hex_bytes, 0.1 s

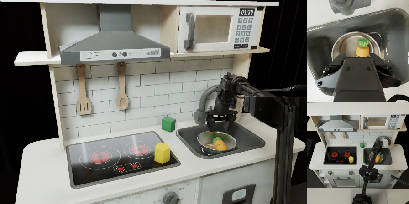R 213 365 710, -4 99 16, 99 2 17, 43. Camera 462, 1 37 93, 100 -2 0

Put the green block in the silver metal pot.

84778381984B841744273
